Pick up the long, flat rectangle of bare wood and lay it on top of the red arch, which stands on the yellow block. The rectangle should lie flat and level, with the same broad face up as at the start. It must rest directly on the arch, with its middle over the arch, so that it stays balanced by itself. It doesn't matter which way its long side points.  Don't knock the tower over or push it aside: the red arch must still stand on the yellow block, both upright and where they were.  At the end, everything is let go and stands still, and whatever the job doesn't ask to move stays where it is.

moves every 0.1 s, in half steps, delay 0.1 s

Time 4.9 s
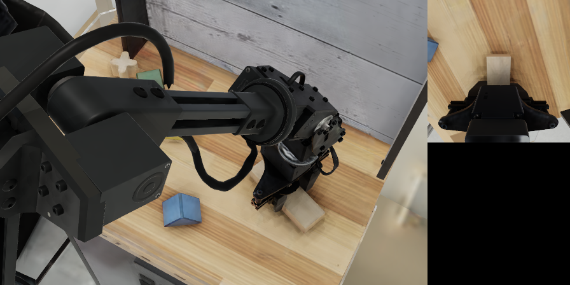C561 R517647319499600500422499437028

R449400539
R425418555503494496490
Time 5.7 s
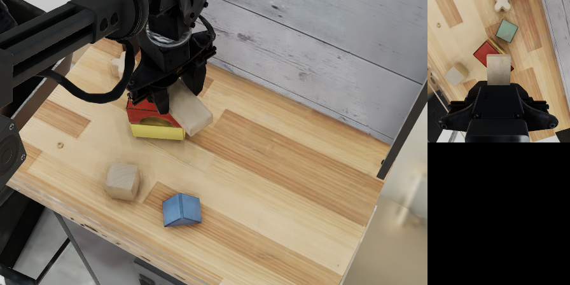C561 R486630339500600500422500437028

R476518512498498500490
R491512503
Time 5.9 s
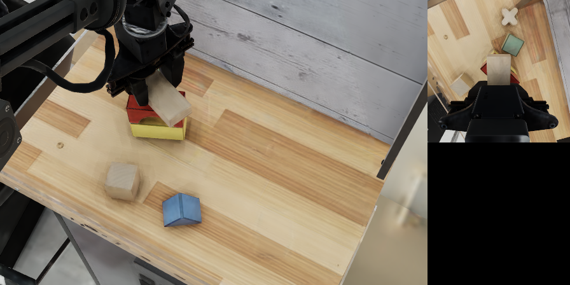C561 R483631340500600500423500437028

R500504502
hold
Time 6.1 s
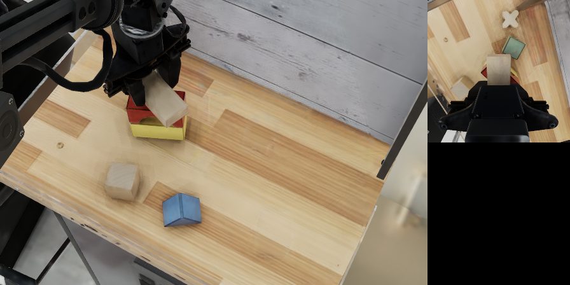C561 R483632341499600499423499437028

hold
R505504505
R507508507501500496490
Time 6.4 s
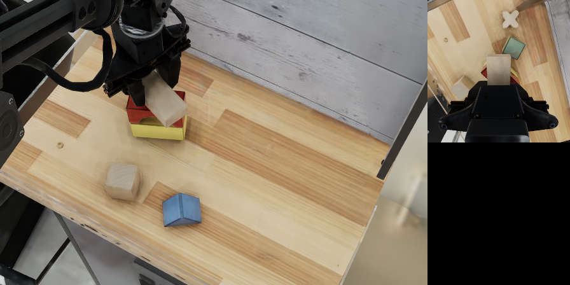C561 R483632341499600499423499437028

R506512503
R502512498
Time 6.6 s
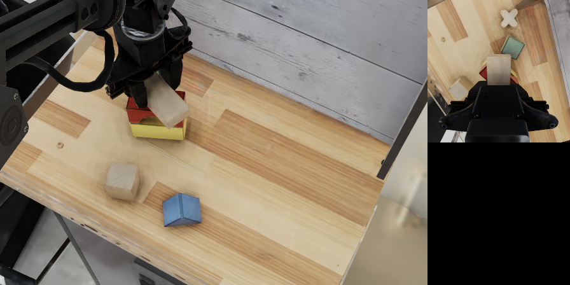C561 R483633341501600499422500437028

R500514498498500500490
R500510498
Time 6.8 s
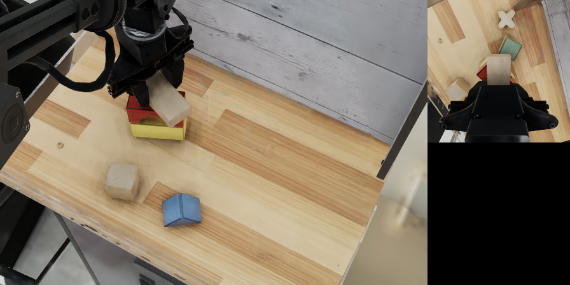C561 R484634342501600500422501437028

R500510500
R500510500
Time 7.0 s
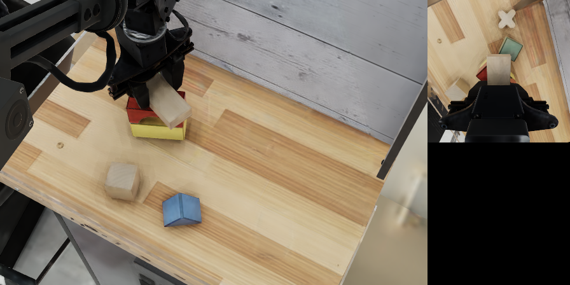C561 R484634342501600500422501437028

R500512498
R500512498
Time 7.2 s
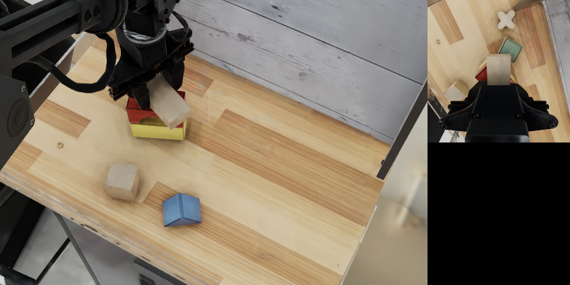C561 R483635342501600500422501437028

R500508500
R500504498
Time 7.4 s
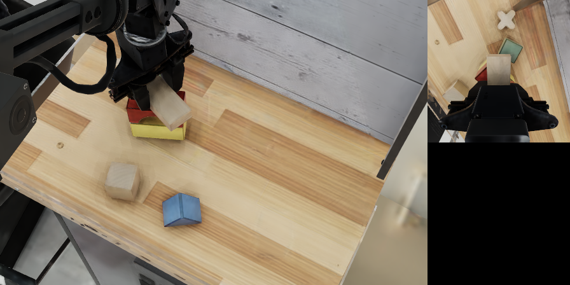C561 R483636342501600501422501437028

R501504496
hold
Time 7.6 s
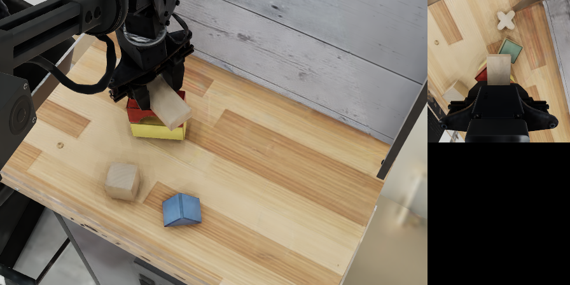C561 R483636342501600501422501437028

R502504498
R500504498
hold
R500502498500500500517
R500502498500500500517
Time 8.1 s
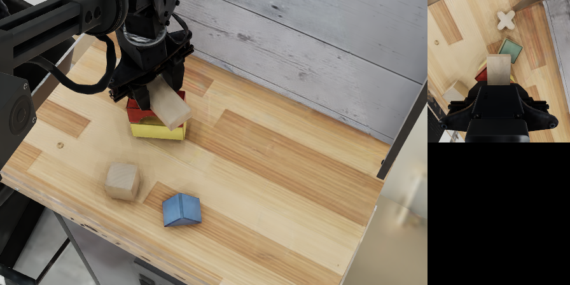C561 R484636342502600501423502437031

R500502498498500502512
R502496502
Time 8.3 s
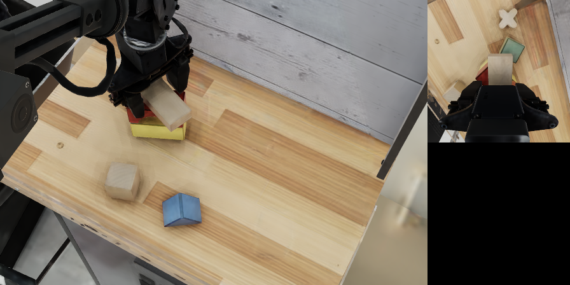C561 R483637341501600499423500437043

R502496502
hold
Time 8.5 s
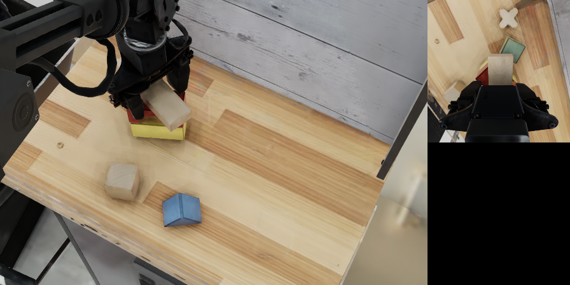C561 R483637341501600499423500437043

hold
R500478502502500500507
R500458500502500500507
R500434498500500500505
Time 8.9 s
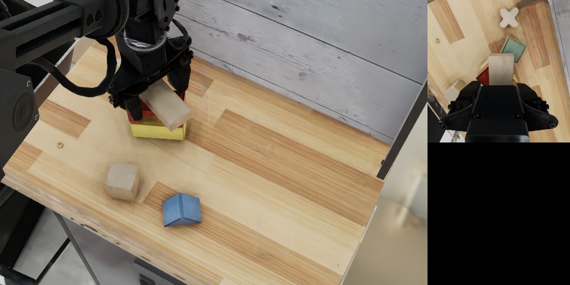C561 R483636340500600497423498437050

R502414502
R503440507
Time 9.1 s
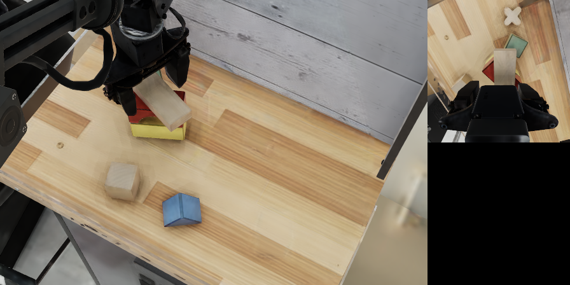C561 R483628340500600497423498437050

R503476505
R502496500
